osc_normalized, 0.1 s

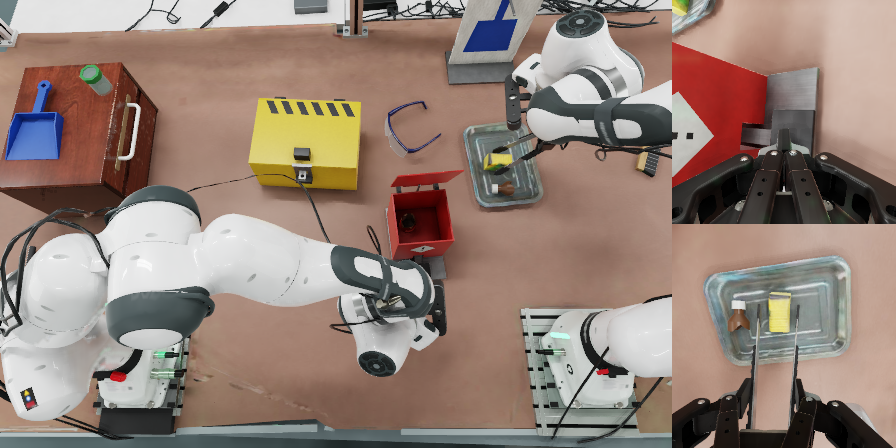R 465 -454 163, -3 -22 -98, 100 -10 -1, 50. L 167 -161 26, 61 -38 -70, -78 -12 -62, 0. Camera -39 5 1038, 32 4 -95, -1 -100 -5

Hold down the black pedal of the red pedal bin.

[-0.001, 0.001, -0.002, 0.000, 0.000, 0.000, 0.78, 0.000, 0.000, 0.000, 0.000, 0.000, 0.000, 0.99]
